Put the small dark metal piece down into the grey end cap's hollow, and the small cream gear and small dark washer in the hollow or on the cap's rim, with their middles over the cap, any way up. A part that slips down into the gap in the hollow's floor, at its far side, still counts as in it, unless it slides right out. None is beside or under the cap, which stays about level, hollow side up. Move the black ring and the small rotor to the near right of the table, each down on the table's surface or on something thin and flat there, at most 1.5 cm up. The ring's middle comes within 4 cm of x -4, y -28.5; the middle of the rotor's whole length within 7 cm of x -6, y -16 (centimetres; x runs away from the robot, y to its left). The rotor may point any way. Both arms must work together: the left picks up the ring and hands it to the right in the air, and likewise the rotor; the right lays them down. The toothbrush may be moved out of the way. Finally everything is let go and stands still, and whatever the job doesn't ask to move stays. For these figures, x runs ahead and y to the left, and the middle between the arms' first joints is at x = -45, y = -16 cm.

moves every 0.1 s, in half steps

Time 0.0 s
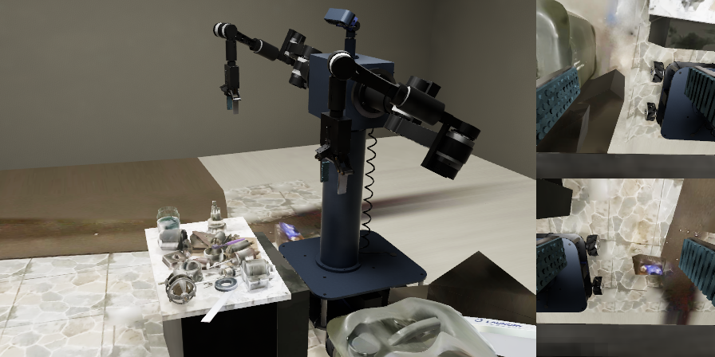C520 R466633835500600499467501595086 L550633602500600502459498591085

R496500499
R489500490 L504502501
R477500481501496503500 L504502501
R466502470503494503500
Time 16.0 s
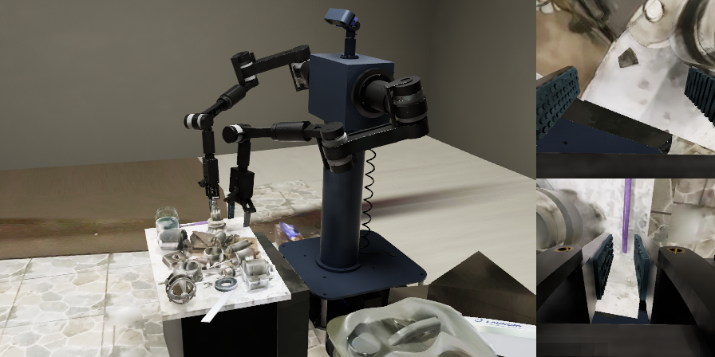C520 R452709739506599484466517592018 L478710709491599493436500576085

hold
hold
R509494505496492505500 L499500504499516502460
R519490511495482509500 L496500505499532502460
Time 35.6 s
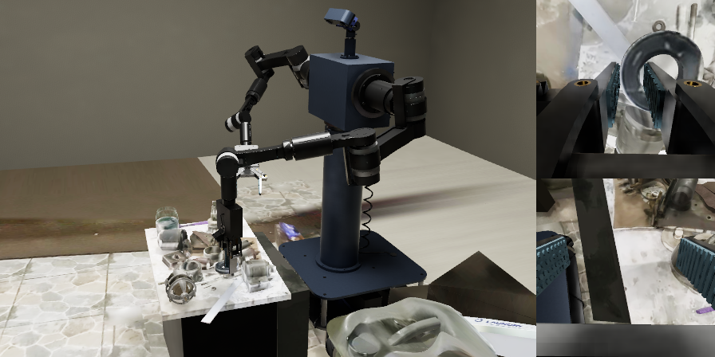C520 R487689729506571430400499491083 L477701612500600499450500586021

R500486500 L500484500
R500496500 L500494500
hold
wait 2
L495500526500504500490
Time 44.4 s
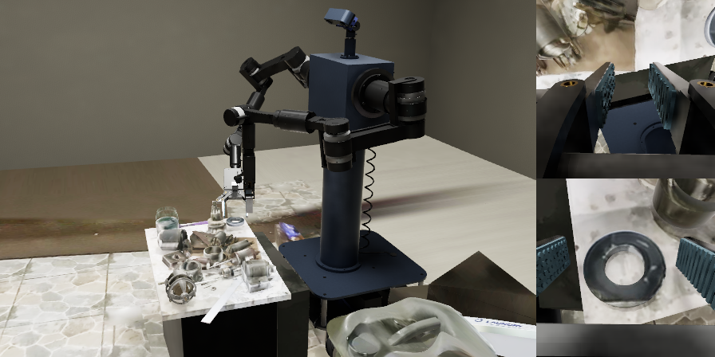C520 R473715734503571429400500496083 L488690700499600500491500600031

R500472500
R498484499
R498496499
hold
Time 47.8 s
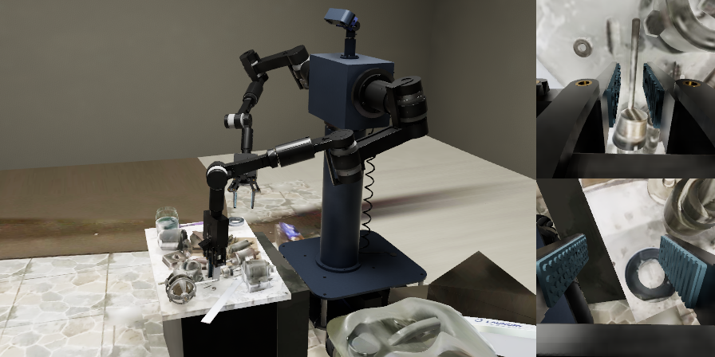C520 R482702732496585447401501511060 L462717626494600496445500584020

R515480493510504502500 L494484498
R515480493511504500500 L497476501
R515480493511506500500 L499472502
R515480493511506500500 L501472498
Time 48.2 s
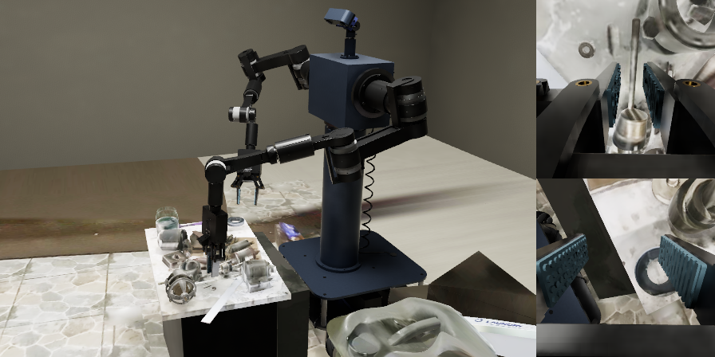C520 R485698731494589455401501516060 L462713627494600495445500584020

R515480493511504500500 L501472498
R515480493511504500500 L499472497
R516480491510506502500 L499472497
R516480491508506501500 L501474498
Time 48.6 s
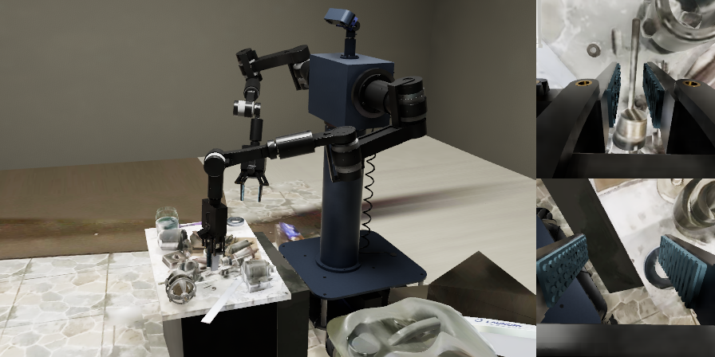C520 R489694729492592462402500520060 L462707626494600495446501584020

R510478495 L500474500
R503478499 L500472500
R500478500 L500472500
R500478500 L499472497
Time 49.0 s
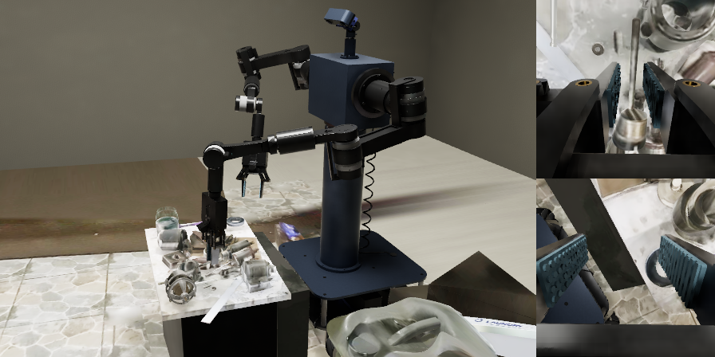C520 R490689729492593463402500520060 L462701626494600495446501584020

R498486499 L499484497
R498496499 L500496500
hold
hold
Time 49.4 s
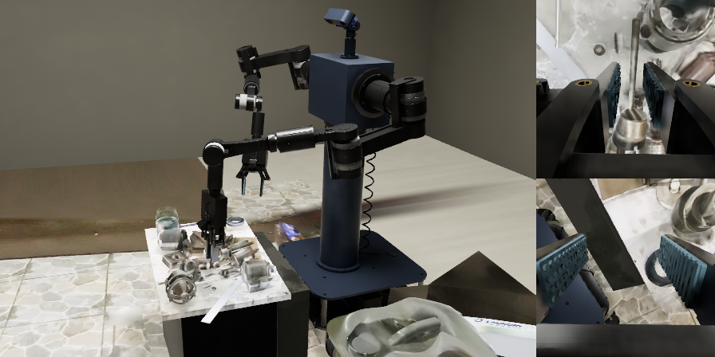C520 R490688729492592463402500520060 L461700626493600495446500584020

hold
L500500504
L501500515502496501490
L504502529503490499490
L505504544503486499490
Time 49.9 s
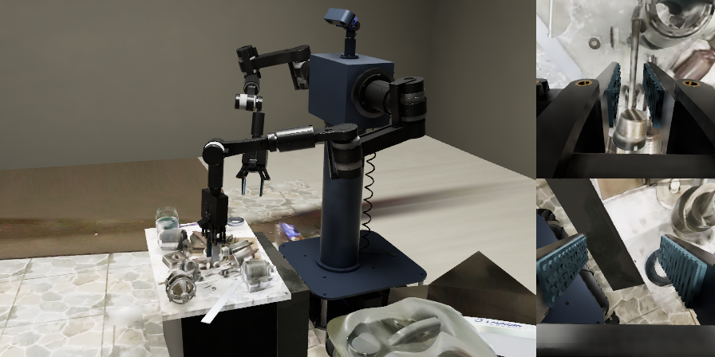C520 R490688729492592463402500520060 L462700630494600496440500580020

L508504558503484499490
L511504570503482499490
L514504578503478499490
L518504585503476499490
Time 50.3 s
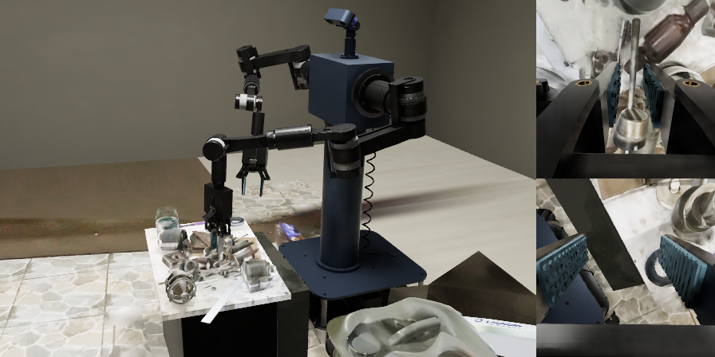C520 R490688729492592463402500520060 L464701646495600498428498569020

L523502589501476496490
L526502593501474496490
L529502596503474499490
L532500593503474499490
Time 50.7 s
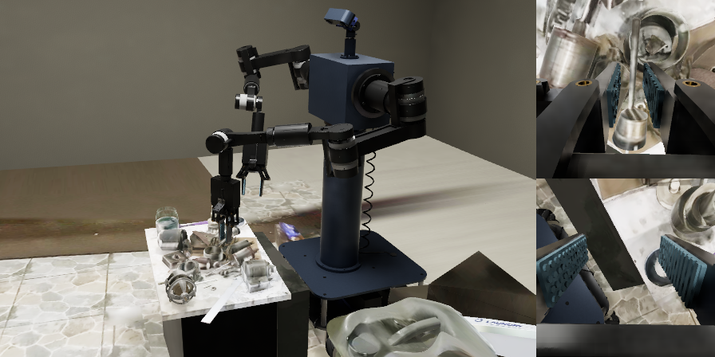C520 R490688729492592463402500520060 L470701665497600499415498552020

L533500589501474498490
L535500585501474498490
L537498580503476499490
L534496570503478499490
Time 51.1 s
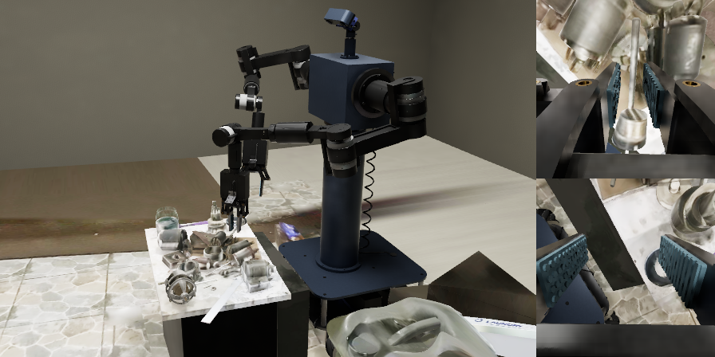C520 R490688729492592463402500520060 L477701682499600500406499534020

L530496562501480498490
L529498553500484500490
L525498543500488500490
L517498530500490500490
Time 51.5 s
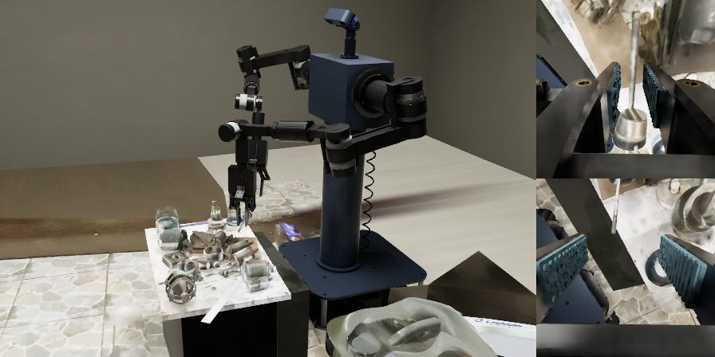C520 R490688729492592463402500520060 L483700693499600500402499522020

L510498519
L504500508
hold
hold
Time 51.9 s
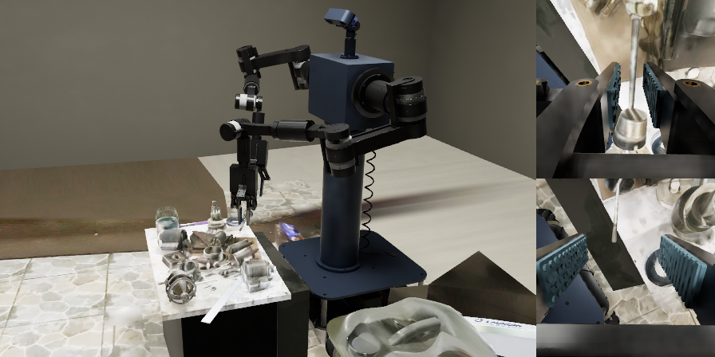C520 R490688729492592463402500520060 L484700694499600500402499521020

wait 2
R496506488
R488522457
R486540422
R492548405
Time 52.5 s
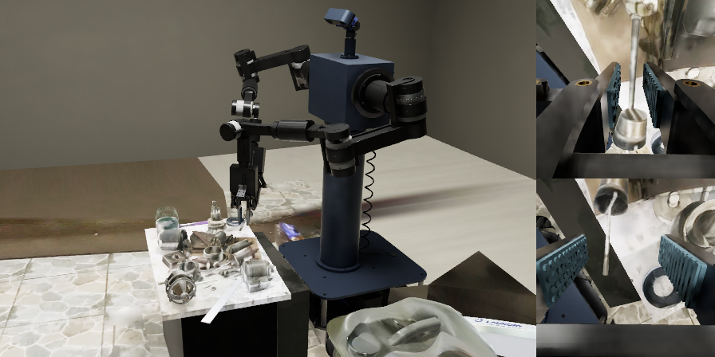C520 R486694718491593463402500521060 L484700694499600500402499521020

R503544411
R506528438
R506510472
R502502494
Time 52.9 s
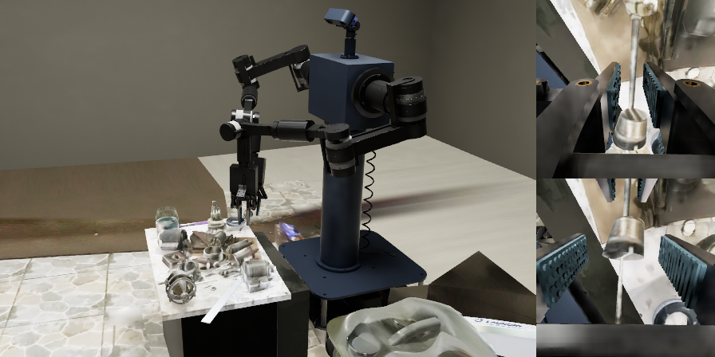C520 R487699708492593463402500521060 L484700694499600500402499521020

hold
hold
hold
R500500500500500500460
R500500500500500500460
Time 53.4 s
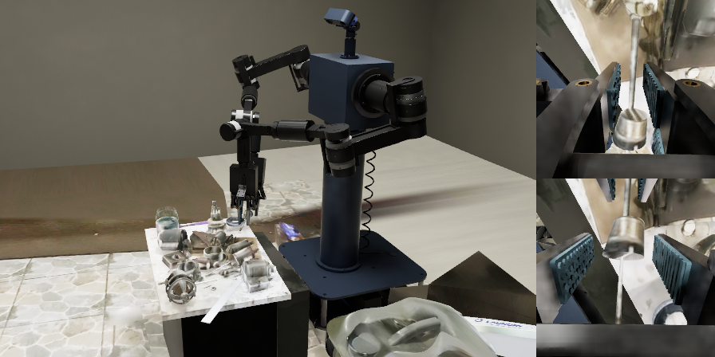C520 R487699708492593463402500521050 L484700694499600500402499521020

R500500500500500500470
R500500500500500500488
R500500500500500500488
R500500500500500500488
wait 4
L500500500501500498516
L500500500501500498516
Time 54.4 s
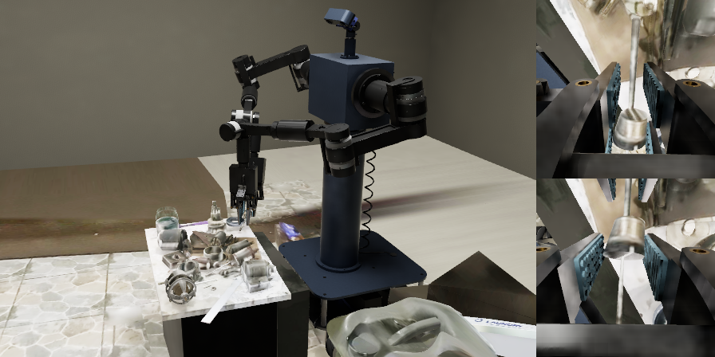C520 R487699708492593463402500521033 L484700694499600500402499521025

L500500500500498500515
L502500501500500500506
hold
hold
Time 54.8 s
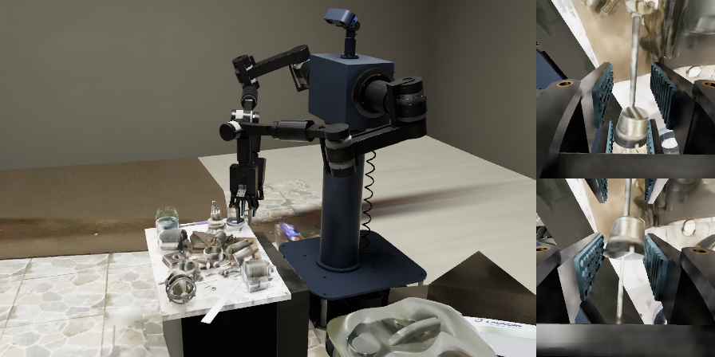C520 R487699708492593463402500521033 L484700695500600500402499521034

hold
L500488500
L500476500
R497510501498492499490 L498472499
R497520501496486500490 L500472500
